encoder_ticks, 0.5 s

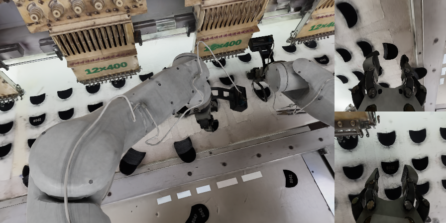R joints -39 -57 41 -77 -48 37 56, 604 -274 22, 62 -15 -77, -11 -99 10, 63. L joints -3 -81 19 -63 24 -47 -33, 453 -35 45, -8 -36 -93, -96 28 -3, 55. Camera 184 171 697, 45 -11 -89, -24 -97 0
1607,1394,2511,1176,1498,2467,2681,63,2012,1125,2264,1335,2321,1509,1674,55

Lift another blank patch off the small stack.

1607,1395,2512,1175,1498,2467,2681,62,2023,1103,2265,1353,2324,1517,1677,55
